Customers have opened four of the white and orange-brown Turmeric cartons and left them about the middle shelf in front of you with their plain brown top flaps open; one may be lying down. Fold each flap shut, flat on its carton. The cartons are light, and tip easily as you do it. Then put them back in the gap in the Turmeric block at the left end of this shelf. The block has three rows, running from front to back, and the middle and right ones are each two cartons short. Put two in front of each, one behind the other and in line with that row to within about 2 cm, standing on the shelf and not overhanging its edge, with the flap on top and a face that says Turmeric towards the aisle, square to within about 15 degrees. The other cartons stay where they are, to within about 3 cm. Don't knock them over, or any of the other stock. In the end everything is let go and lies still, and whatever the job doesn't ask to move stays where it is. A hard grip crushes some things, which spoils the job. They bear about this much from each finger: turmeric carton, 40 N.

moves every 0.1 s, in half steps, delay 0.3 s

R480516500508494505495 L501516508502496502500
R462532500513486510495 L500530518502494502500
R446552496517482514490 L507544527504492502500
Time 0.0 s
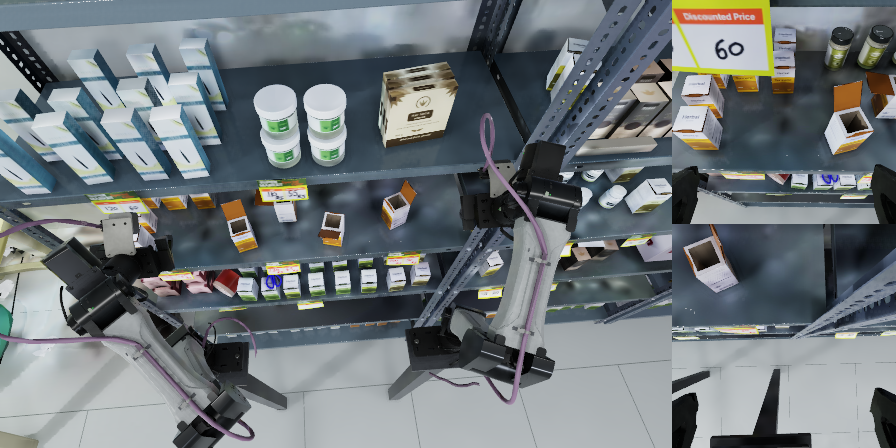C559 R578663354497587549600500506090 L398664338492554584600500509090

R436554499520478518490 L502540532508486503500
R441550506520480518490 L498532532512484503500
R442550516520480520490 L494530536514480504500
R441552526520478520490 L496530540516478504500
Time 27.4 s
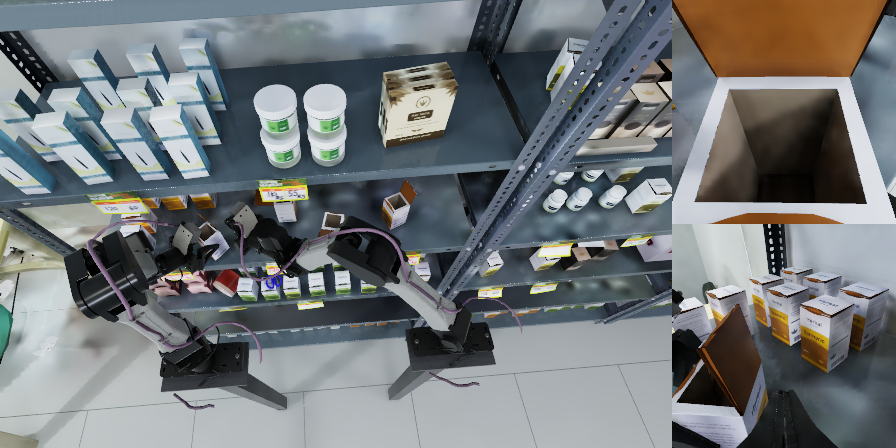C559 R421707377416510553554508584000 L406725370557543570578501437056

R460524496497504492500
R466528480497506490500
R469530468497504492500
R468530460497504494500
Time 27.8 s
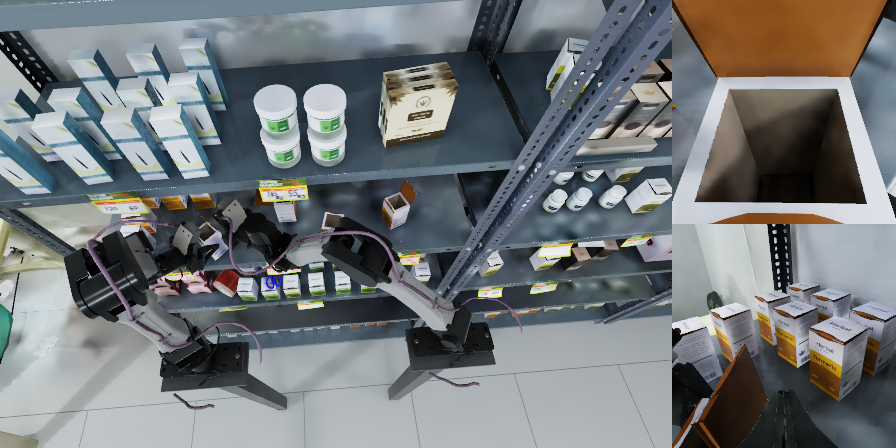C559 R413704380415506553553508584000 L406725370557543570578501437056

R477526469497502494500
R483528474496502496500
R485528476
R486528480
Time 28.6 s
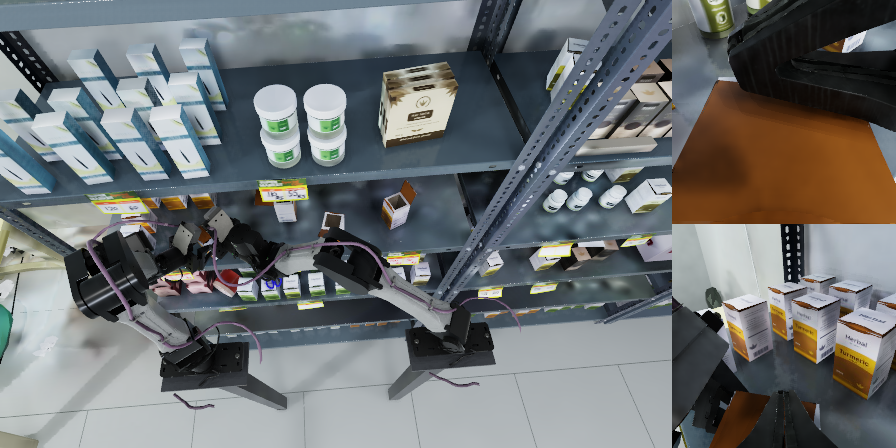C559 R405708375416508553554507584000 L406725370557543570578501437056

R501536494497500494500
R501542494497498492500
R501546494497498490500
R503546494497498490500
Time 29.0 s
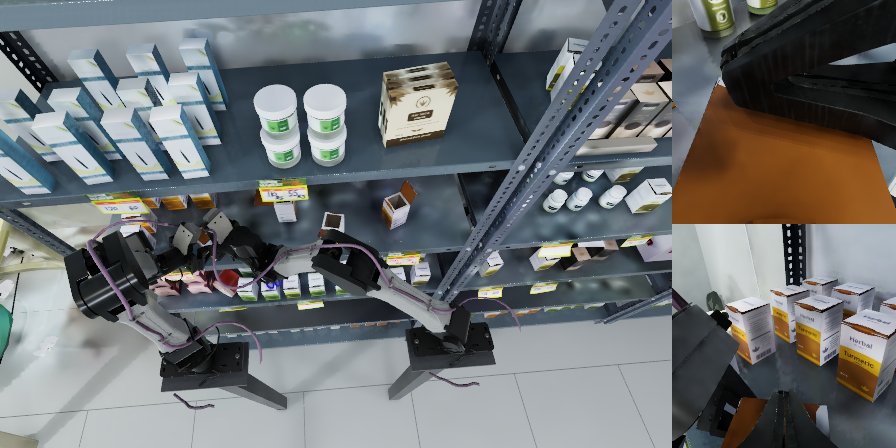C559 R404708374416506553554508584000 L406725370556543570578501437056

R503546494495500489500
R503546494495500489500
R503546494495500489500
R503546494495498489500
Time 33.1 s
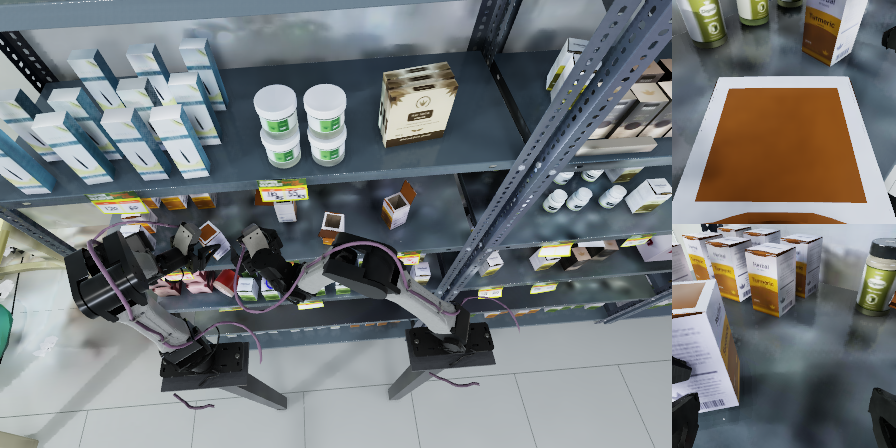C559 R434719372440521578580503560088 L408724370560540570576500435056

R576536523499548492500 L485510504495494508500
R564536517499540492500 L485510504495494508500
R564532517501540494500 L485510504495494508500
R560520519502538496500 L487510505495494508500
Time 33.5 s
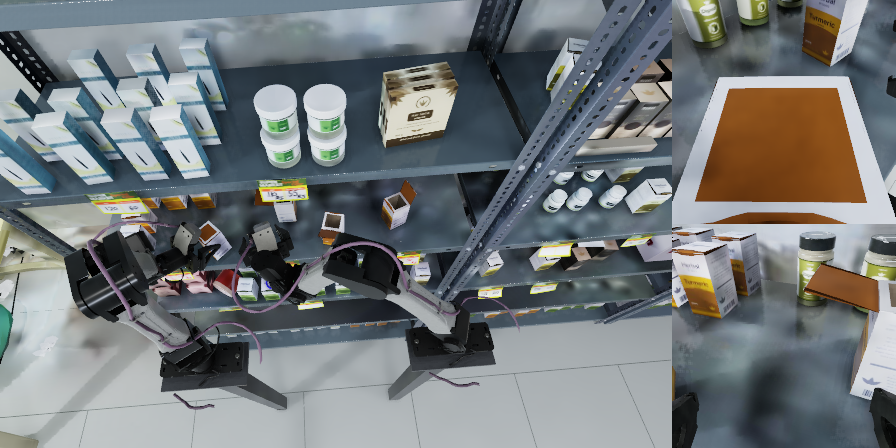C559 R443721376460521589591501540089 L408724370560540570576500435056

R556512520504536498500 L488510503495494506500
R542504517504528500500 L490508503495496506500
R539502514504524500500 L492506501498496504500
R537502512504522500500 L494506501
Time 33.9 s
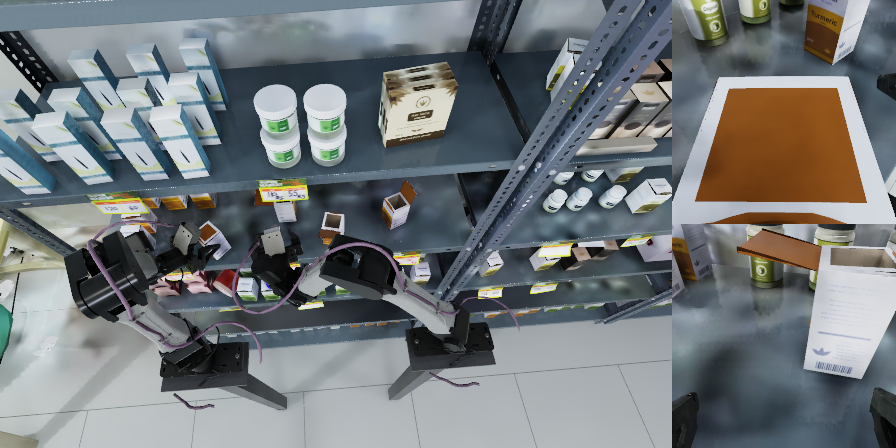C559 R451727378476523594597497525089 L407724370559541570576500435056

R537502514504522500500 L494506501
R535504514504522500500 L494506501
R531502513504520500500 L494506501
R527488511506518505500 L494506501
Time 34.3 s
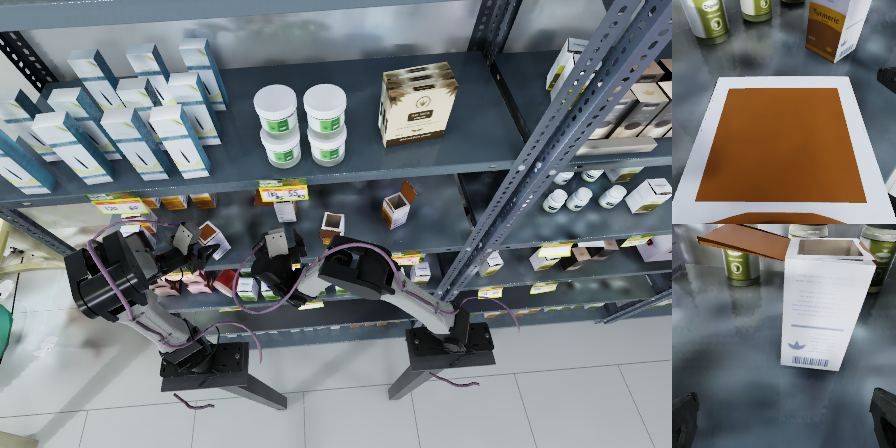C559 R455729379484522596598496517089 L407724370559541570577500436056

R523478511509518509500 L494506501
R519478508507516509500 L494506501
R515478508507514509500 L494506501
R513482506505512509500 L494506501
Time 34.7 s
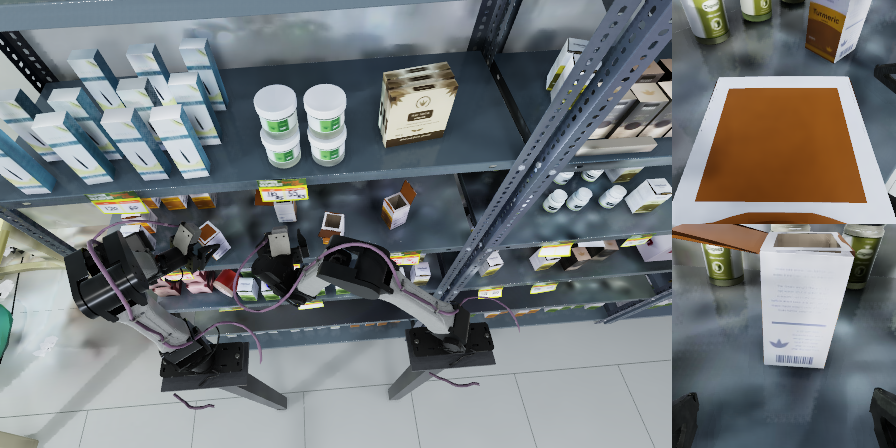C559 R458730380489521597599496512089 L407724370559541570577500436056

R513486506505510507500 L496506502
R511486505504508504500 L496504502
R511488505504508504500 L496504502
R511488505504508504500 L496504502
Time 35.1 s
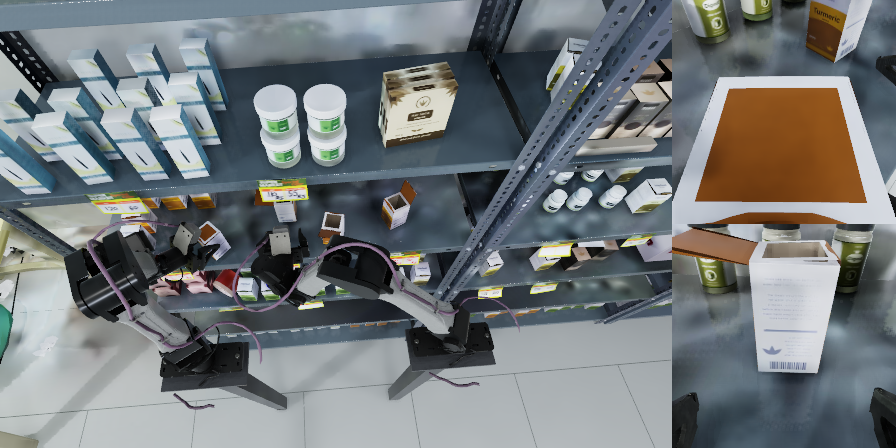C559 R459729380492519598600498509089 L407725370558542570577500436056

R511488505504508504500 L496504502
R511488505504508504500 L496504502
R511488505504508504500 L496504502
R511488505504508504500 L496504502
R509488505504506504500 L496504502
R506490503502504504500 L494504501
R504492500 L496504502
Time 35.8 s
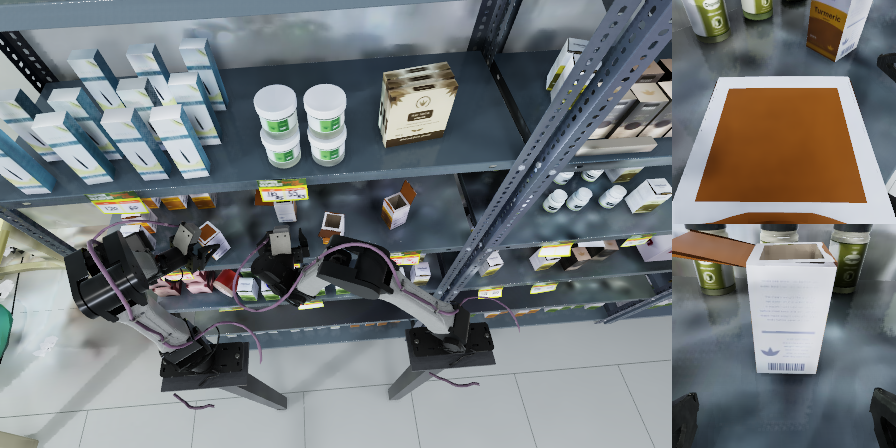C559 R459728381493519598600498508089 L407725370558542570577500436056

R502494500
R502494500
R502494500
R502494500
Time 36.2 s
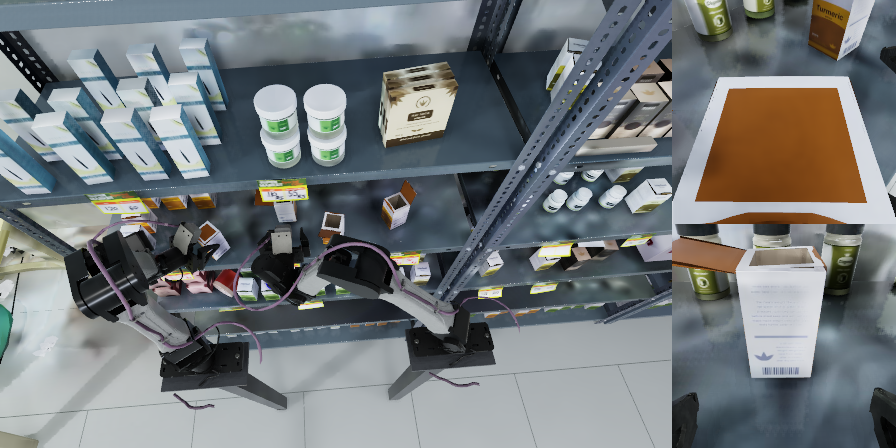C559 R460728381495518598600500506089 L406725370557542570577501436056

R502494500
R502494500
R500494500
R500494498
R500494498
R500494498
R500494498
R492496519500498498500 L488494503500490502500
R484498538498494496500 L473488509500480504500
R483500561499496494500 L458478515500468504500
R482508570497496494500 L447470522502460504500
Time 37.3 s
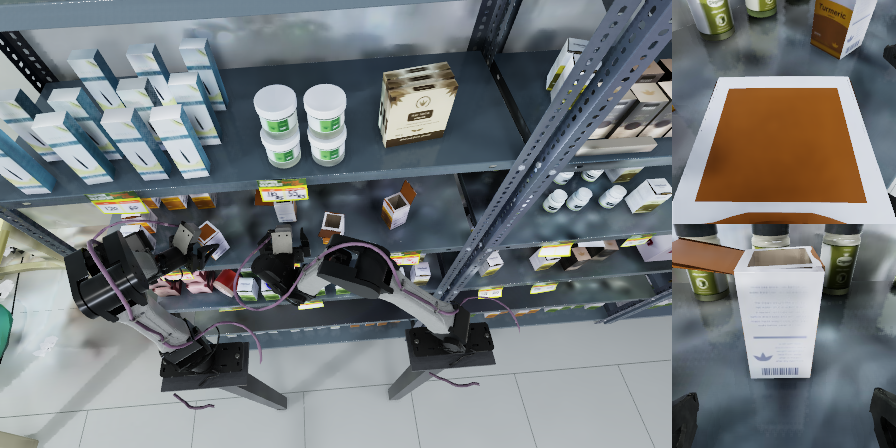C559 R460728381495518598600500505089 L406725371557543570578501437056

R483522564497496492500 L434470529502452502500
R484534555495494487500 L428474534504448500500
R483536542495494487495 L423484538502446500500
R482532534495492487495 L421488540502444498500
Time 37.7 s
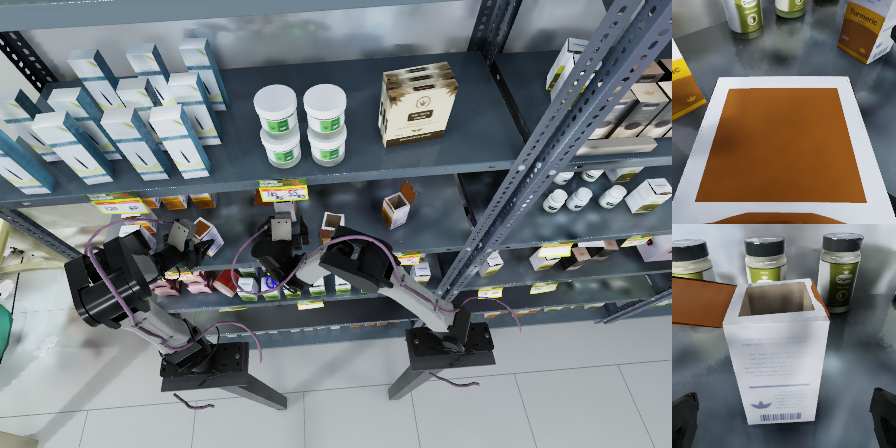C559 R460724391498517599600503502089 L401722373546544577585502448056

R483528530495492489490 L414488549506442501500
R485528528495494489490 L413490555508442499500
R488528519495494491490 L409490558510442499500
R493528509495496491490 L406478564514444502500
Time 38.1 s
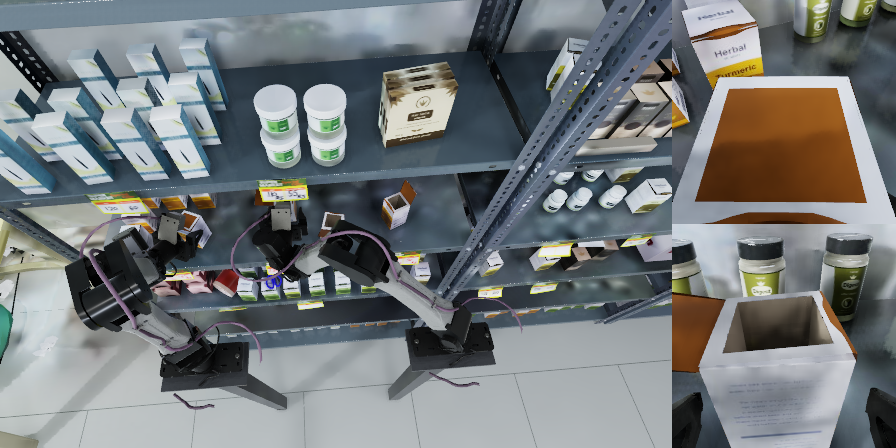C559 R459725398499517599600502501085 L393720377529544585594502467056

R494528503495494491490 L404474566518448504500
R494528501497496494490 L406476564519452506500
R492526503496496496490 L422492552515462506500
R494526503496496496490 L435502545513468506500
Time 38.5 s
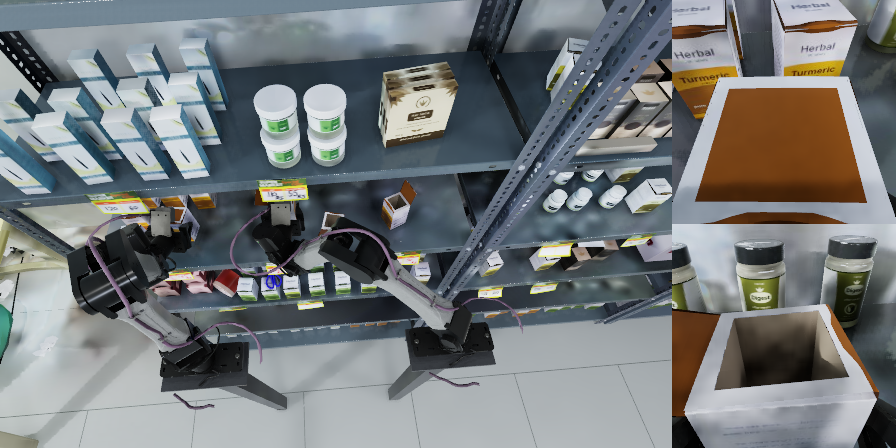C559 R459725402500517599600502500070 L382723383507545589600499493056

R494524503496496496490 L454506537513478506500
R496524504496496496490 L468508533511486507500
R496524504496498496495 L479504528511492507500
R498524504496498496495 L483504526511494509500
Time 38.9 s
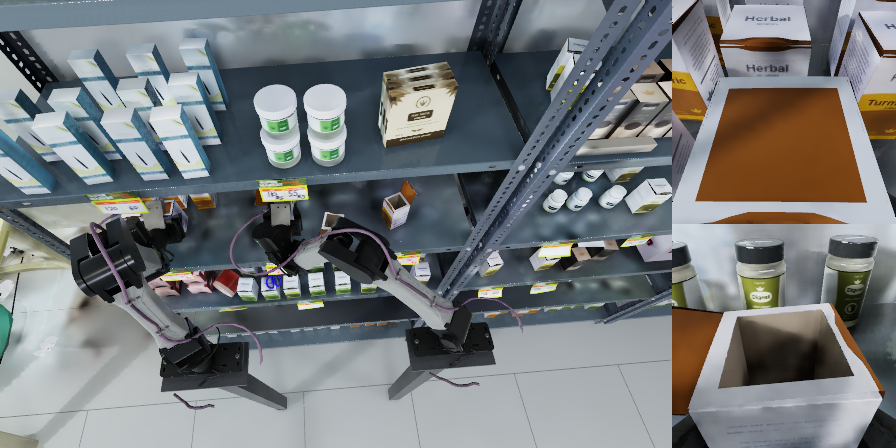C559 R459725402500517599600501500056 L371725391489542590599499513056

R499510494496498496495 L488506515507496507514
R502494484496498496505 L494506503502496504514
R478478481496488496500 L496506496500498502510
R456464481496476496500 L497504494
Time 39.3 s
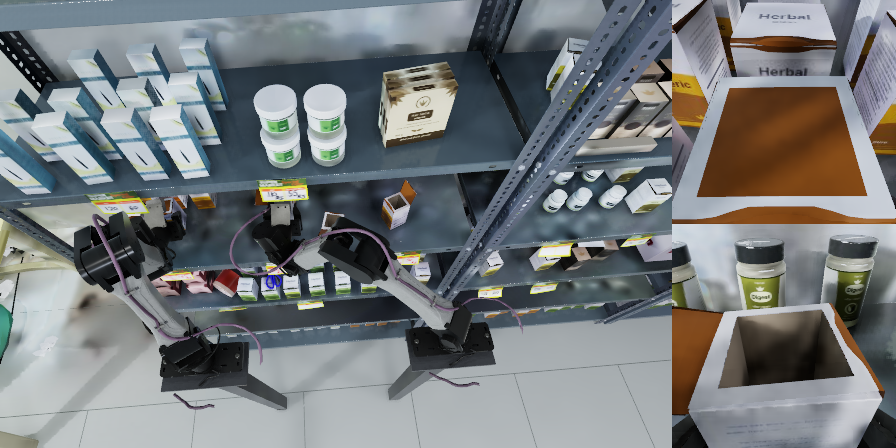C559 R459725402500517599600501500056 L369727394486539591599500515057

R424460479497462494500 L505498472496500502500
R398458473494450495500 L513494451494502499500
R406460475496456498500 L515490453496504500500
R399466469498454500500 L510474447498504502500
